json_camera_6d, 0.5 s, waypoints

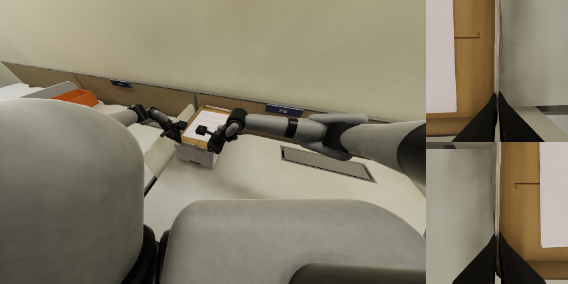R -16 40 604, -43 50 75, 34 -68 65, 3. L -180 -3 646, 42 74 53, -34 67 -66, 3. Base. Camera 642, 0 -69 -72
{"right": {"position": [-0.016, 0.040, 0.604], "rotation": [-0.839, -0.530, -0.123, 0.336, -0.683, 0.649], "gripper": 0.003}, "left": {"position": [-0.180, -0.003, 0.646], "rotation": [0.840, -0.093, -0.535, -0.345, 0.670, -0.658], "gripper": 0.003}, "base": [0.000, 0.000, 0.000]}

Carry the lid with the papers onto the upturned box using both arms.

{"right": {"position": [-0.013, 0.039, 0.605], "rotation": [-0.842, -0.526, -0.115, 0.339, -0.684, 0.647], "gripper": 0.054}, "left": {"position": [-0.186, -0.001, 0.646], "rotation": [0.846, -0.089, -0.526, -0.341, 0.668, -0.661], "gripper": 0.035}, "base": [0.000, 0.000, 0.001]}
